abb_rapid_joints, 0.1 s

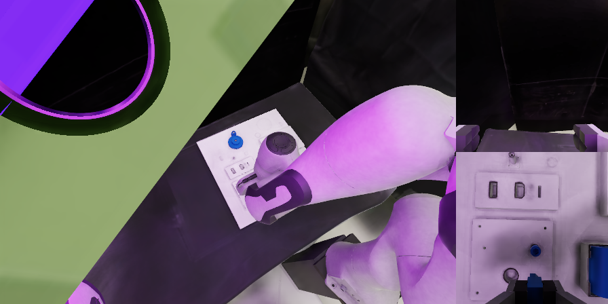R joints 45 10 -27 -162 24 171 46, 356 -177 77, 3 -1 -100, -10 -100 0, 11. L joints 1 -39 0 -158 2 177 45, 463 259 495, 85 2 -53, 1 -100 -2, 78. Camera 197 71 813, 39 -26 -89, -55 -83 0
T_ROB_R: MoveAbsJ [45.2,10.1,-26.9,-161.6,24.0,171.1,45.7], vmax, fine, tool0;
T_ROB_R: g_MoveTo 11.3;
T_ROB_L: MoveAbsJ [1.2,-39.1,0.0,-158.4,2.1,177.3,44.5], vmax, fine, tool0;
T_ROB_L: g_MoveTo 78.0;

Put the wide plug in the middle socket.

T_ROB_R: MoveAbsJ [43.2,16.2,-27.9,-148.1,23.9,161.1,45.3], vmax, fine, tool0;
T_ROB_R: g_MoveTo 0.0;
